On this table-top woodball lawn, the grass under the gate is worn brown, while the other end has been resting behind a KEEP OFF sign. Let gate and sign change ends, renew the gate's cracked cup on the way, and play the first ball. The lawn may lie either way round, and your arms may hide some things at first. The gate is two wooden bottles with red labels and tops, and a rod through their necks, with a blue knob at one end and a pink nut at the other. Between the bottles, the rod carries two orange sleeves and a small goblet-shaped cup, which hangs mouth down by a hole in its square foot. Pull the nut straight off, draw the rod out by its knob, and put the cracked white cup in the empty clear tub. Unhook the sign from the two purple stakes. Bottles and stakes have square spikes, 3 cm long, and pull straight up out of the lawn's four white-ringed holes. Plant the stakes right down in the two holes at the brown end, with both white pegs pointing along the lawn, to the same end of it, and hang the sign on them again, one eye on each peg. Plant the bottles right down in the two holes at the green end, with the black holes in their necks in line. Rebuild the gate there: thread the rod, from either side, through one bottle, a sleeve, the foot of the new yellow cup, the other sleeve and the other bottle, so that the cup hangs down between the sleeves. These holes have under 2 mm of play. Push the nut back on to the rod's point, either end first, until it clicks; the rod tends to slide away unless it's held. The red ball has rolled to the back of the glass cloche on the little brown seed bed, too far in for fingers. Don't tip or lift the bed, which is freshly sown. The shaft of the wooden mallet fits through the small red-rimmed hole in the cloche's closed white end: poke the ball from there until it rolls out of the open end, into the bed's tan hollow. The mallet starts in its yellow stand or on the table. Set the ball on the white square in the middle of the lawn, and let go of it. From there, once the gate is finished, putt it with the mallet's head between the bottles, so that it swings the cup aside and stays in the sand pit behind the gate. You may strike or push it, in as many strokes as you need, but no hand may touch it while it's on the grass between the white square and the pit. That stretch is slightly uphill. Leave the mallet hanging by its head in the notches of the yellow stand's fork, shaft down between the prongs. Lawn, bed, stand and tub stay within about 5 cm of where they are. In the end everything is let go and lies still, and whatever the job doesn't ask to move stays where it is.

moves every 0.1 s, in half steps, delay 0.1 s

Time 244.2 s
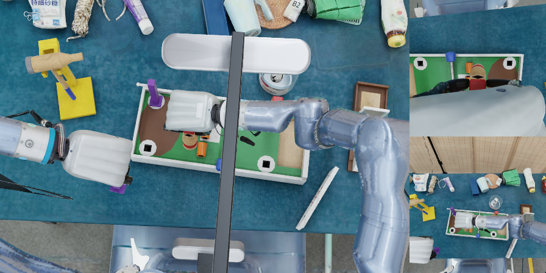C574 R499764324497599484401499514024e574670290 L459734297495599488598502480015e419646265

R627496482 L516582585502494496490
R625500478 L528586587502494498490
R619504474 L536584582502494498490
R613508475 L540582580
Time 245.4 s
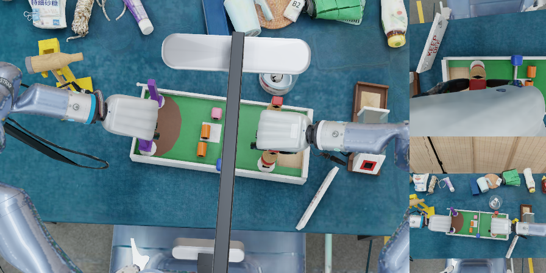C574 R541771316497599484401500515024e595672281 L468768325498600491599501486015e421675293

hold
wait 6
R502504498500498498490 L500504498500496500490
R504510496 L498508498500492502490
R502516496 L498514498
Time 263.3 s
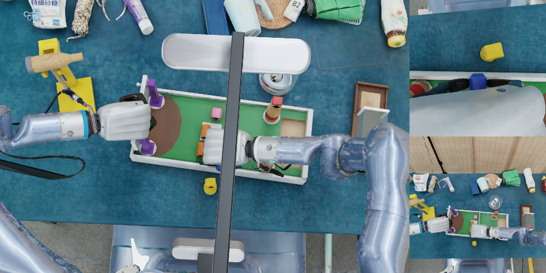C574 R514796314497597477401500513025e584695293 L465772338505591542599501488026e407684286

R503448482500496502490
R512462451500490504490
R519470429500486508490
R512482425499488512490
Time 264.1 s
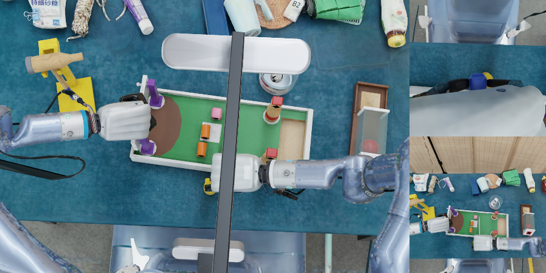C574 R517784295488597480401489503025e595689286 L465772338505591542599501488027e407684286

R551480393502512506490
R559478389498512504490
R559478393498510504490
R548482416500508504490
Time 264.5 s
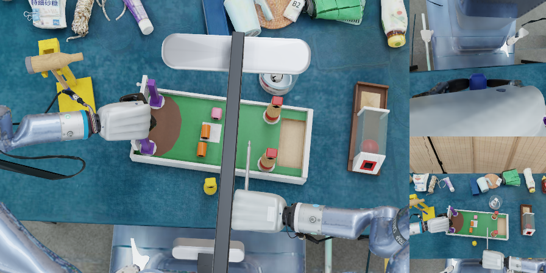C574 R527781275483597484402485509025e609689274 L465772338505591542599501488027e407684286

R537488434500508502490
R523498469
R513510489
R506510500
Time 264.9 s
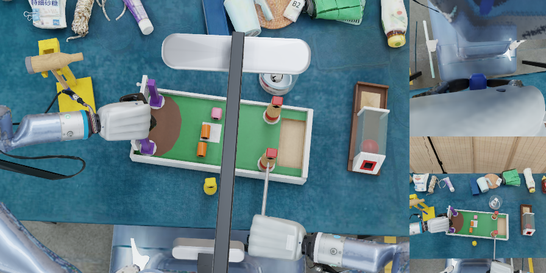C574 R533779265481597485402483513025e616689265 L465772338505591542599501488027e407684286

R502504498
hold
hold
R500500500 L530504497494500500511
R500500502 L560510495490500498511
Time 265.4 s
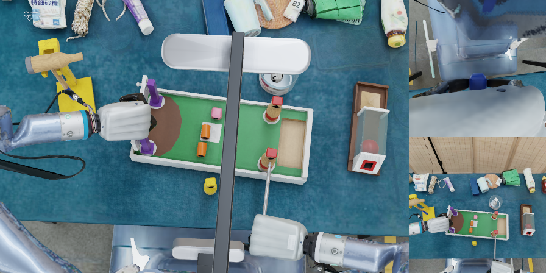C574 R534780265481597485402483514025e616690265 L466772338504591542599501488028e407684286

R500500506 L576510494488502497508
R500500510 L568522491486500499500
R501500514 L565532487488500499500
R501500516 L563538483486500499500
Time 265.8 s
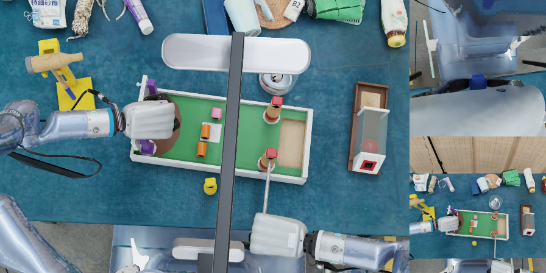C574 R534780266481597485402483513025e615690265 L479776337505594534599499488034e412686290

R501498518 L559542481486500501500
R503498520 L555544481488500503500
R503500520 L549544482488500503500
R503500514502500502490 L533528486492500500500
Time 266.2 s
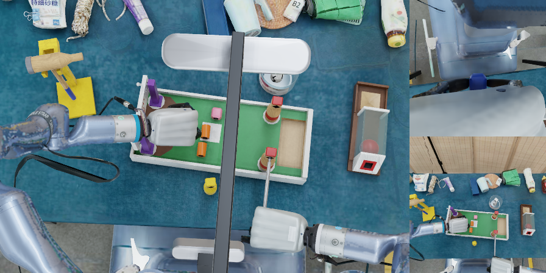C574 R534780269481597485402483513025e614689267 L490784334504597526599499488034e417691295

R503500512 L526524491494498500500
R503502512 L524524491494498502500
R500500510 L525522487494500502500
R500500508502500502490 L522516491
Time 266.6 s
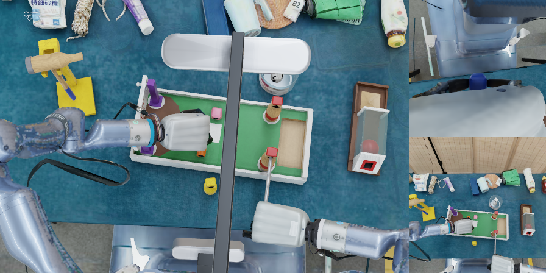C574 R535780271480597485403482514025e614689267 L496789331503598521599499489034e421695297

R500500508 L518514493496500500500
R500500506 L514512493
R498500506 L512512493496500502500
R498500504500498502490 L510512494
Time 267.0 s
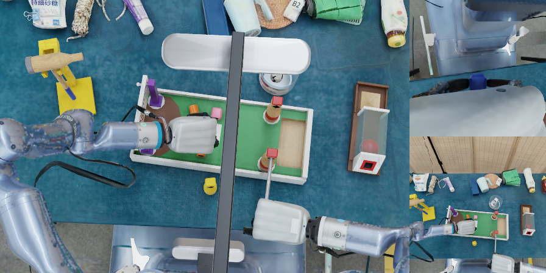C574 R535780273480597486403481514025e614689268 L499792330503598519599499489034e423697298

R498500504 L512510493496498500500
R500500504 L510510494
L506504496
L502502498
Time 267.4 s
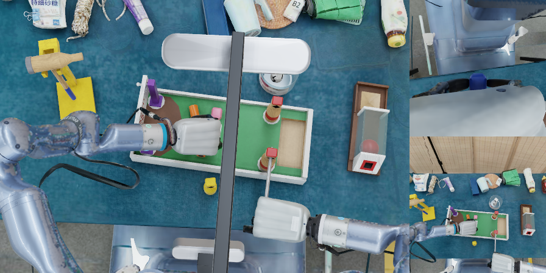C574 R535780274479597486403481514025e613689268 L501793329502598518600500490034e424699298

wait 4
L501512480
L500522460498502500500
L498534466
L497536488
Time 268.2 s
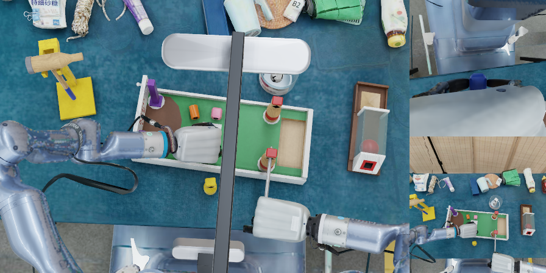C574 R535780274479597486403481513025e613689268 L501796325502599517599500489035e423701298

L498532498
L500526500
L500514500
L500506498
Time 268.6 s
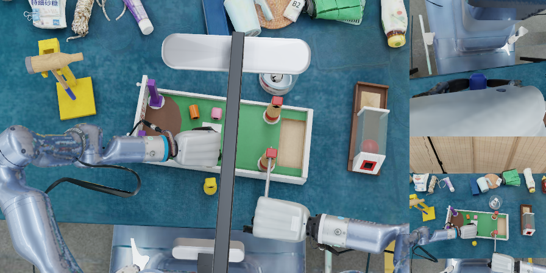C574 R535780274479597486403481513025e613689268 L501802325502599517599500490035e424706297

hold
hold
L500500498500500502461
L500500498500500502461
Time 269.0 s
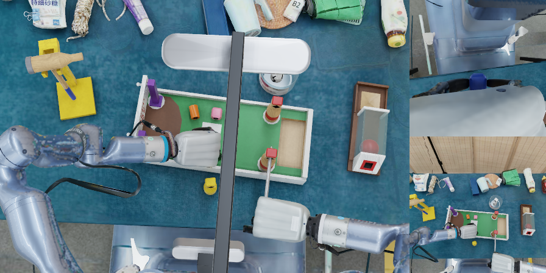C574 R535780274479597486403481513025e613689268 L501803325502599517599500489027e424706297

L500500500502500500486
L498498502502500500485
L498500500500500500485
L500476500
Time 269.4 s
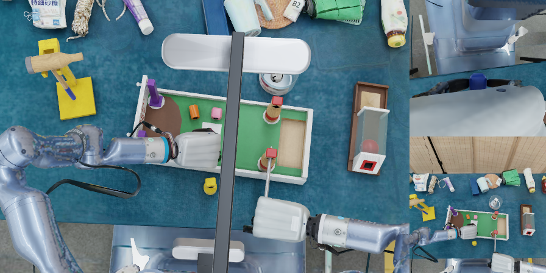C574 R535780274479597486403481513025e613689268 L501803324502599517599500489020e424706297

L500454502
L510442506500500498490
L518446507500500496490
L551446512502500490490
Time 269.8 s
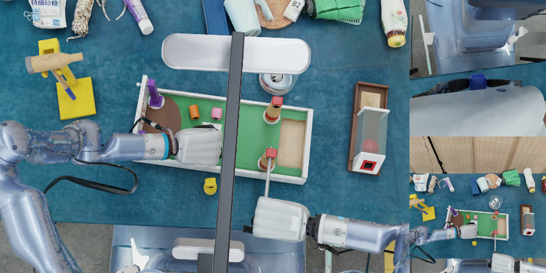C574 R535780274479597486403481513025e613689268 L503794324503599516599499489020e423700298

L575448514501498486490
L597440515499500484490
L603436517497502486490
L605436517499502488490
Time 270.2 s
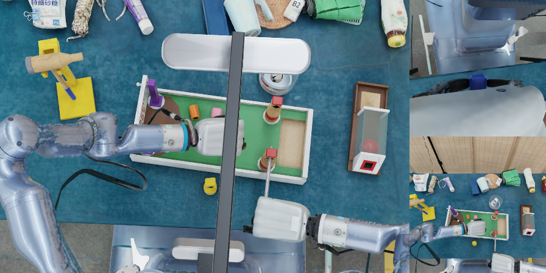C574 R535780274479597486403481513025e613689268 L518783327511598516599490489020e428697300

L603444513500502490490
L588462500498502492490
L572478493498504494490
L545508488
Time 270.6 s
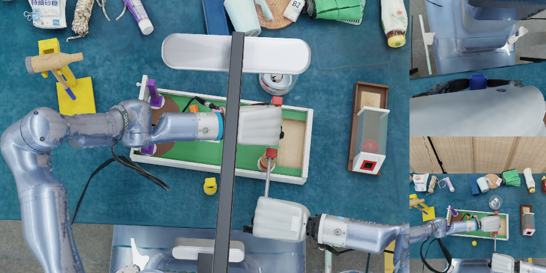C574 R535780274479597486403481513025e613689268 L537773329518597515598483488020e438696303

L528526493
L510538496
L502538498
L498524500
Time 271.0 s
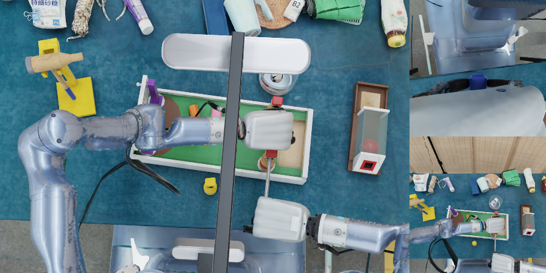C574 R535780274479597486403481513025e613689268 L542778328519597514598483487020e443701303

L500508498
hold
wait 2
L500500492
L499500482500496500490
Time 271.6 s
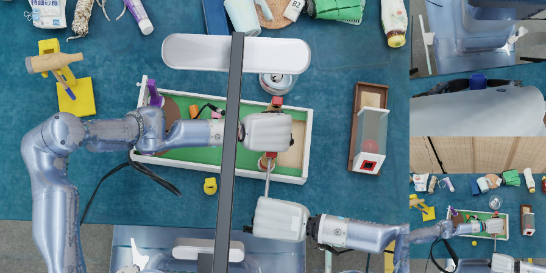C574 R535780274479597486403481513025e613689268 L542780327519597514598483487020e443703303

L497502478
L495502476
R501500512 L495502486
R503500524 L498500494
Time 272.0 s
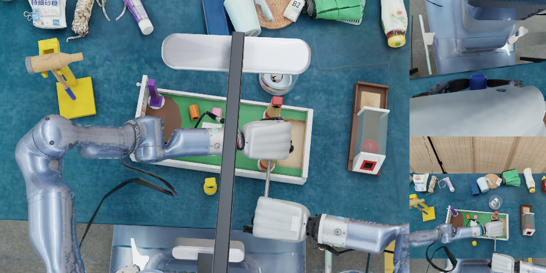C574 R535780274479597486403481513025e613689269 L541780323519597515598483488020e439705302

R503500528
R503500526
R503500522
R503500514
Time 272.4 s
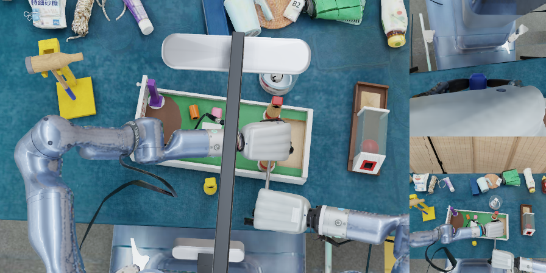C574 R536781278479597485403481513025e612688270 L541780323519597514598483489020e439705302

R501500512
R501498514
R501498518
R503500518
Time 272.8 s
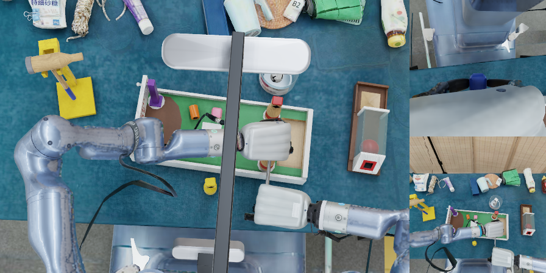C574 R536780280479597485403481513025e611688271 L541780323519597514598483489020e439705302

R503500512
R500500506
hold
hold
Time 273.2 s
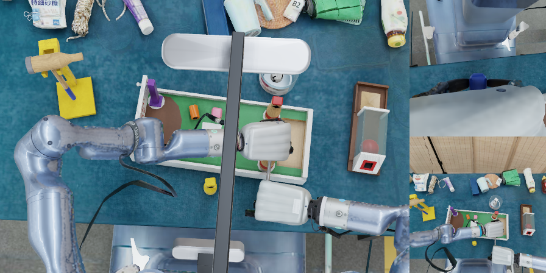C574 R536781282479597486403481513025e611688272 L541780323519597514598483489020e439705302

L500500500500500500527
L500500500500500500527
L500500500500500500516
L500500500500500500505
hold
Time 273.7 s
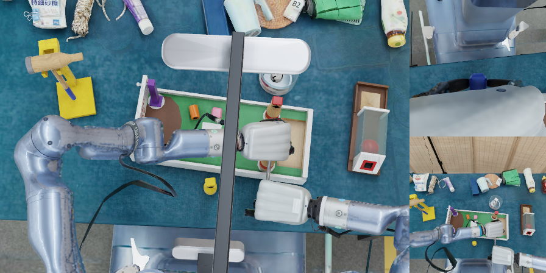C574 R536781282479597486403481513025e611688272 L541780323519597514598483489033e439705302

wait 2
L496478496
L492454494
L482450493498498500508
L471462489494496502508
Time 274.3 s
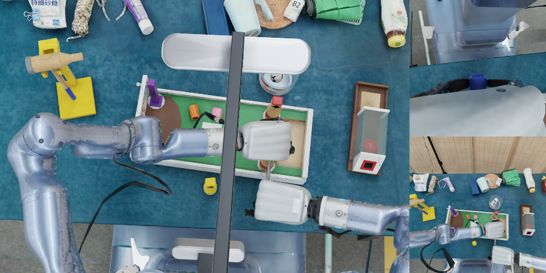C574 R536781282479597486403481513025e611688272 L540775321519597514598482489035e436701302

L443490477484490509506
L418510468479484513500
L400540455475480515500
L395556447473478515500
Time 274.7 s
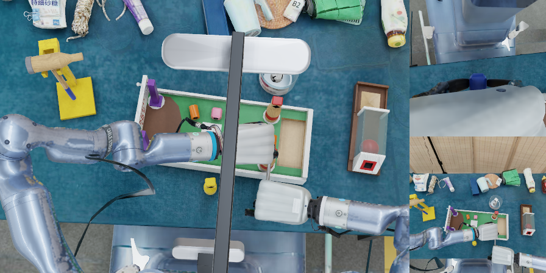C574 R536781282479597486403481513025e611688272 L528773316512599506599488497038e426697299

L407562444477480515500
L419558450483484513500
L444542461488488507500
L459530474494492506500
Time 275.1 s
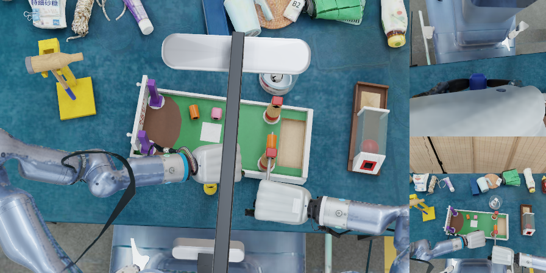C574 R536781282479597486403481513025e611688272 L510785305503600493600498509038e417697295

L481512489
L492504498
hold
hold
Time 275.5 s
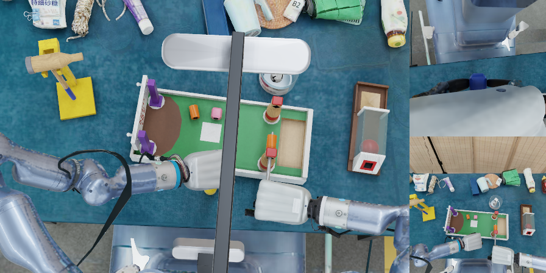C574 R536780282479597486403481513025e611688272 L507787303501600491599500512038e415698294

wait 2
L500524498
L502548498
L502550492
L502536492
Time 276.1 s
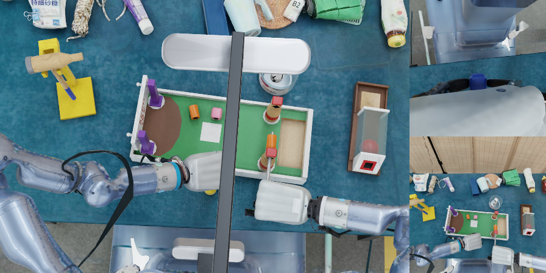C574 R536780282479597486403481513025e611688272 L507793303501600492599500512038e416702294

L502518496
L500506498
hold
hold
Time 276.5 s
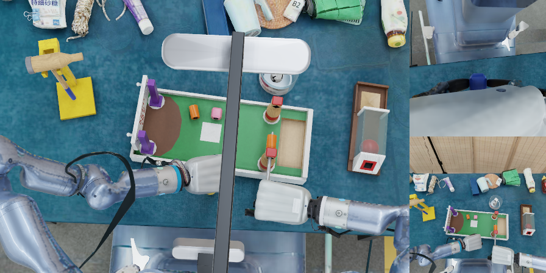C574 R536780282479597486403481513025e611688272 L507796303501600492599500512038e416706293

L502500498500500498460
L502500498500500498460
L500500500502500500483
L500500500500500500483
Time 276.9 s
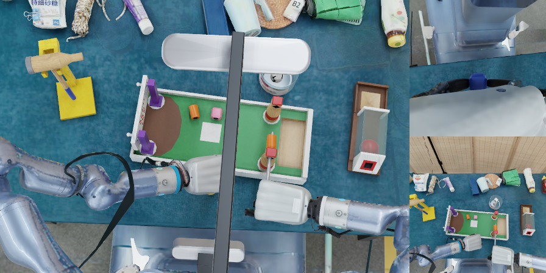C574 R536780282479597486403481513025e611688272 L507796303501600492599500512023e415706293

L502500498500500500483
L502476500
L502450498
L511436512498500502490
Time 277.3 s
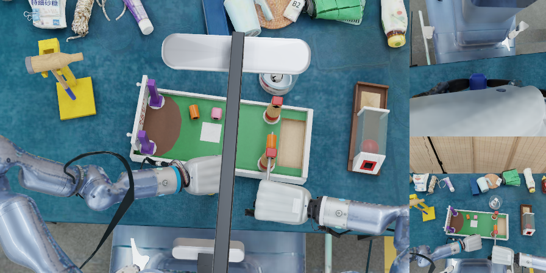C574 R536780282479597486403481513025e611688272 L507793302501600492599500512023e416703294

L521436523498502506490
L530446551499506512490
L533460570497510514490
L532474589500514510490
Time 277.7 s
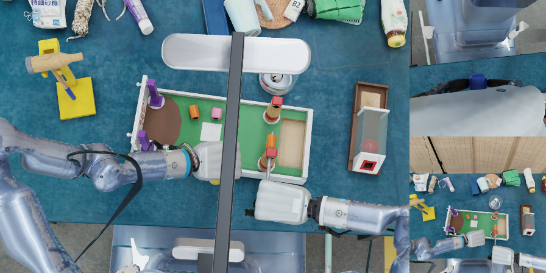C574 R536780282479597486403481513025e611688272 L511782309496599490599505510023e420692296

L511490566502510506490e471598483
L502498582496508506490e508596494
L524492589494510500490
L550488572492512492490
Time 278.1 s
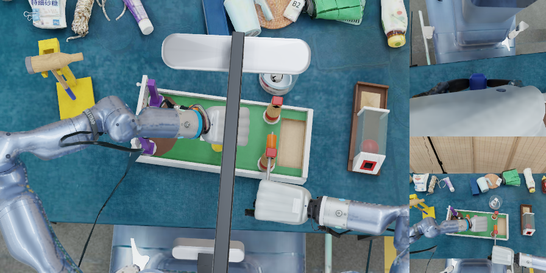C574 R536780282479597486403481513025e611688272 L514779328489599493599511502023e421707295

L580486532494518490490
L601478515495516488490
L608474489497516488490
L599476481498512490490
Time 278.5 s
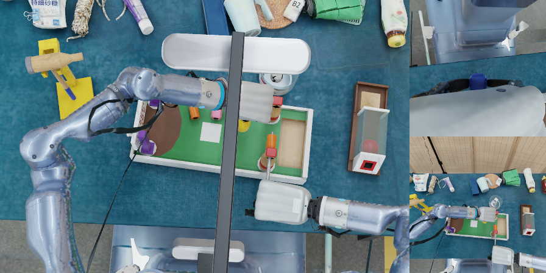C574 R536780282479597486403481513025e611688272 L529776337495600492600505492023e437715299

L573494480500510492490
L549512486500506494490
L524532491
L512538493
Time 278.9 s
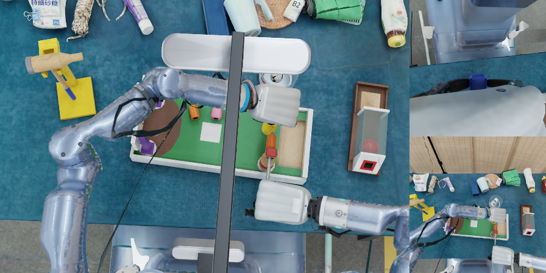C574 R536780282479597486403481513025e611688272 L542776335499600492599500487023e447717300

L504524496
L502506496
hold
hold
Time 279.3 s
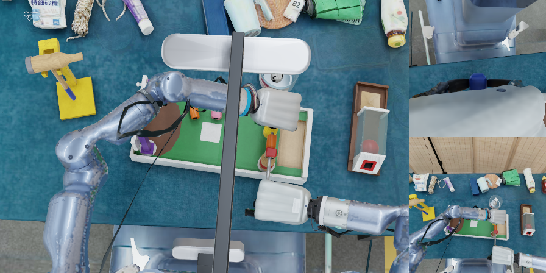C574 R536780282479597486403481513025e611688272 L542780334499600491599500487023e449719299

hold
L502498492498498500490
L499498488496496500490
L497502488
L495502488
R500500508 L497502486
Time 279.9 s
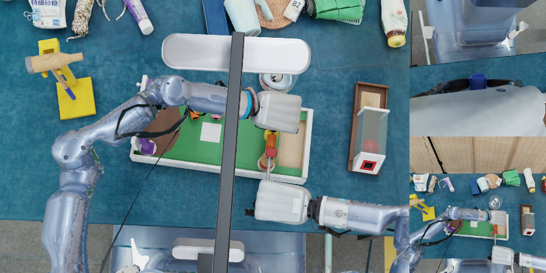C574 R536780282479597486403481513025e611688272 L543780331500599489599499488023e447719299

R503500514 L496502490
R503500516 L496502492
R503500516 L498502492
R501498514
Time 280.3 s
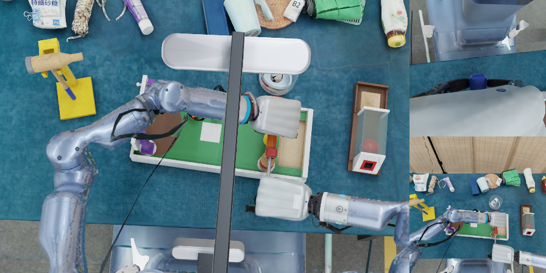C574 R537781285479597486403481513025e610688273 L542780329499599489599499488023e445719299

R501500516
R501500512
R500500506
hold
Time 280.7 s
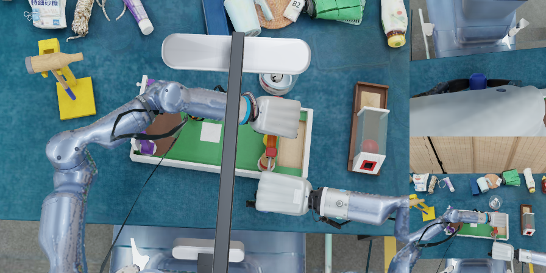C574 R537781287479597486403481513025e609688273 L542780329499599490599499489023e444719299

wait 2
L500502500500500500528
L500502500500500500528
L500500500500500500517
L500500500500500500505
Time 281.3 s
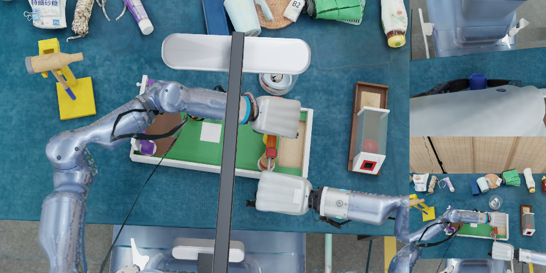C574 R537781287479597486403481513025e609688273 L542780329499599490599500489036e444719299

hold
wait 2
L500478502
L500456504
L495450512504500500506
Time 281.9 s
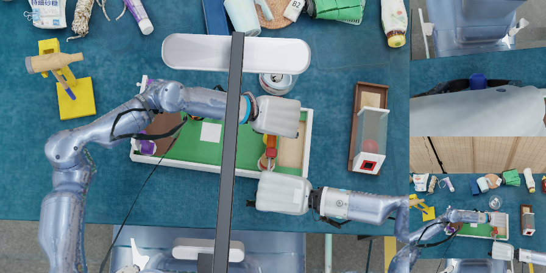C574 R537780287479597486403481513025e609688273 L542777329499599489599500489037e444718299

L489458517504500500506
L463482530508500502505
L440500543512498503500
L420536550516498507500
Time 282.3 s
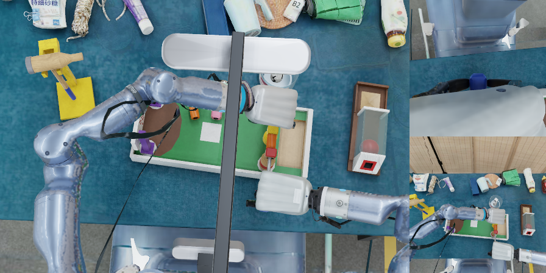C574 R537780287479597486403481513025e609688273 L537771334498600494599501489040e440714300

L414558550523500511500
L416580538523502513500
L423588530523506513500
L439580519517504511500
